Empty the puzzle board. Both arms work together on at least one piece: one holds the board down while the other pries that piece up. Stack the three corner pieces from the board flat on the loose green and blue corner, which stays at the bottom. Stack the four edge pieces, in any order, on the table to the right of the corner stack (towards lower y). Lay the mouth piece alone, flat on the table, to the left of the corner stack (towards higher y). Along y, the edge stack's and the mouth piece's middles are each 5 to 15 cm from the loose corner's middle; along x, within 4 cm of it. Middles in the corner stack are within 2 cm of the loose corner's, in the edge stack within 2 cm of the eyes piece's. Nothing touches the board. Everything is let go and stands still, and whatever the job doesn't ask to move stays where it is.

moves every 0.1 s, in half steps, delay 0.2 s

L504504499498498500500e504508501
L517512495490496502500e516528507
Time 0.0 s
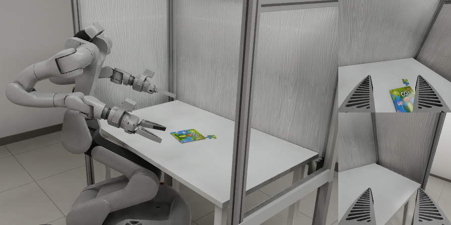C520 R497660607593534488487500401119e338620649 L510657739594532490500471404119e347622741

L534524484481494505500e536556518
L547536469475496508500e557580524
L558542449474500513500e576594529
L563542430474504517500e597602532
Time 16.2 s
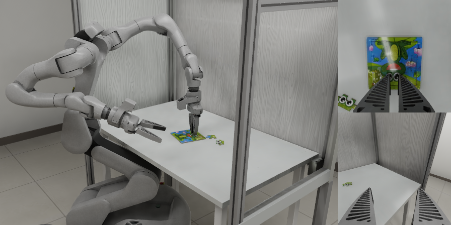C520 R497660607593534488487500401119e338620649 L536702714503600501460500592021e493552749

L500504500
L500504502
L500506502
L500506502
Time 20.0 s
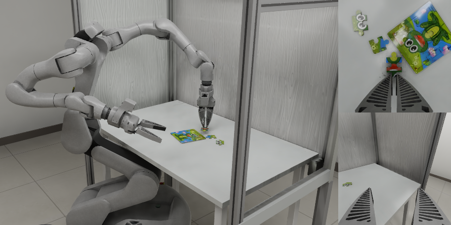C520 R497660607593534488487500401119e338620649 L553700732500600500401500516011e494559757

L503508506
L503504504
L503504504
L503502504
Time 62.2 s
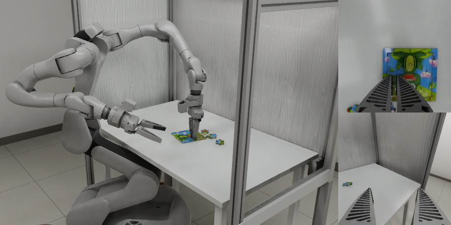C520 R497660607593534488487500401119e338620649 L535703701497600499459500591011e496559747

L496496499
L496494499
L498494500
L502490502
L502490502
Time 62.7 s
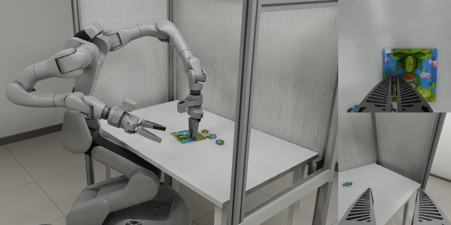C520 R497660607593534488487500401119e338620649 L534702701497600499459500591011e496559747

L500492500
L500494500
L500496500
L500496500
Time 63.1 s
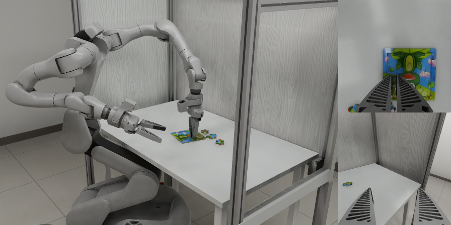C520 R497660607593534488487500401119e338620649 L534701701497600499459500591011e496559747

L500496500
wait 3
R509508531500494502460 L506488499500488498500
R519516562500488502460 L512478498502474498500
R529524584499482504460 L530476499502464498500
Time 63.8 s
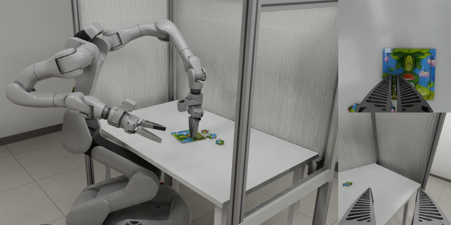C520 R498661610593535489488501401101e338621647 L534701701497600499456500590011e495558747

R531530594499480504460 L542482499502460498500
R537534605499478504460 L557492500502454498500
R538540613497476505460 L561500499502452500500
R541546617497474505472 L563506499502452498500
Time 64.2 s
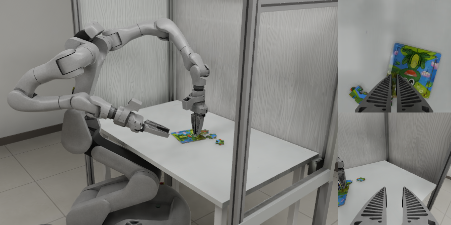C520 R504667629593538502502501400028e341627642 L541696700498600499432500573011e495558746

R543548618497474505490 L561508499502452498500
R545552618499474504500 L551512499502454500500
R545554616499474504500 L543514501502458500500
R542556610497476505500 L528518499502464500500
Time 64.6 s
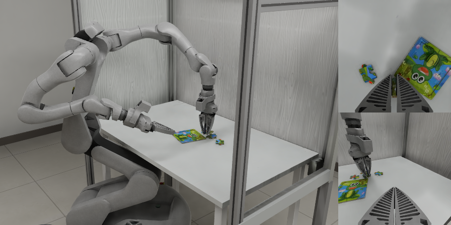C520 R511677654589542518520501402000e350639636 L554696699500600499411500546011e497563741

R541554605496478503500 L518520499500466500500
R539552595498480502500 L508522499500474500500
R536550587498480502500 L506520501502482498500
R531544574498484502500 L504514499500492498500
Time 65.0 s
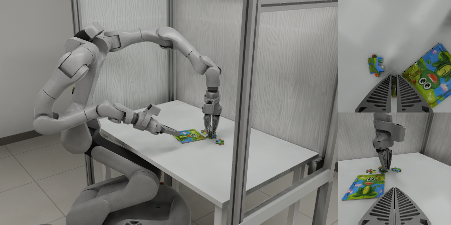C520 R518690677583545532535501406000e362650635 L558699699500600499403500523011e498567737

R529538562498486502500 L502506500
R522528547498490500500 L502504500
R518520533500494500500 L501502496
R511508518 L501502496
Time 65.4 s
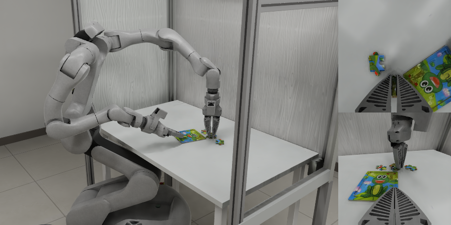C520 R522699691579547540545501411000e372655635 L558700699500600500402501520011e498568736

R505500507 L502502498
R501496506
R501498504
R501498504
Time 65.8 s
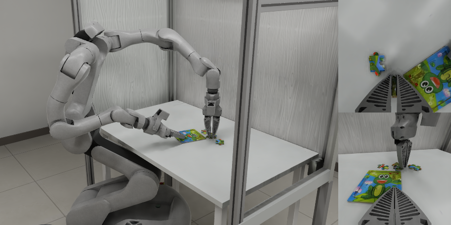C520 R523699692578547541546501411000e374656636 L558701699501600499402501520011e498568736

R501498504
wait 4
R500506502 L500498500500500500512
R502512502 L500496500500500500512
R502512502 L490486502502490500508
R502510500 L481476505502482502500
R502508498 L459476519502476500500
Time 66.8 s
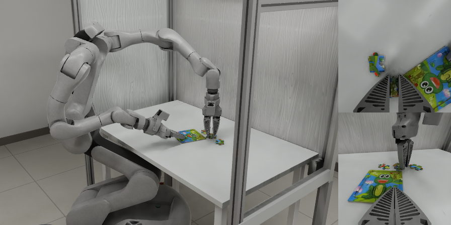C520 R523701693578547541546502411000e374656636 L556700699500600499401500516021e498566738

R503508495 L438482527502472500500
R501508496 L412486540504468499500
R501506494 L400488544504466499500
R499506494 L393494549504466501500
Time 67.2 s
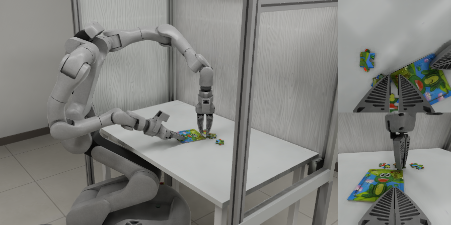C520 R524702693578547542546502411000e374656636 L541697702500600499400500496021e496563749

R499508492 L395498551504468501500
R497508492 L405506549504470501500
R495508493 L419510547505470503500
R493508493 L441514537505474503500e492506526
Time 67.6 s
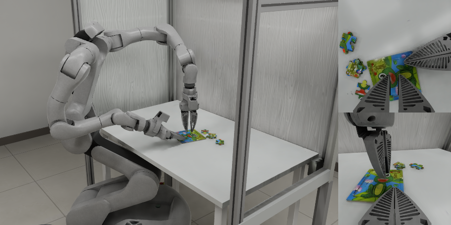C520 R524703693578546542546502411000e374656636 L522695708500600500404500473021e494564762

R495508493 L460512527504478501500e495484505
R495508493 L493500507501484496500
R495508493 L505498503502488498500
R495508493 L503504504
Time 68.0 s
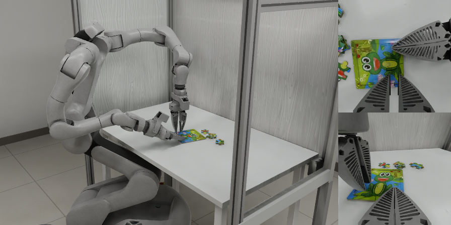C520 R523703693578546542546502411000e374656636 L514698712499600502408499461021e493565766

R497506494 L504504501e501472482
R497506494 L502506502e500466478
R497506494 L511494492
R497506494 L507498495
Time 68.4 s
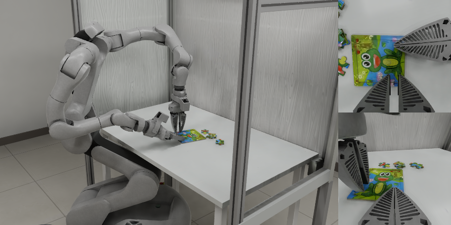C520 R523703693578546541546502411000e373656636 L514699712498600503409499458021e493563764

R497506494 L502504500
R497506496 L502504502e499478484
R497506496 L500506502e499476482
R499506496 L509496494
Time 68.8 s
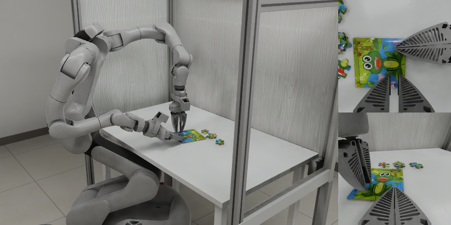C520 R523703693579546541546502411000e373656636 L513700712498600503409499458021e493560762

R500506498 L504500497
R498506498
R498506498 L500502502e498484488
R500506498 Le498484490
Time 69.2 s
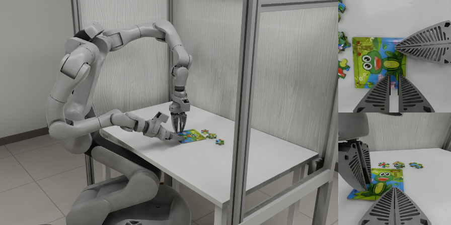C520 R523703693579546541546502411000e373656636 L514700712499600502409500458021e493558760

R500506498 L505496495
R498504498 L499498496
R498504498
R500506498
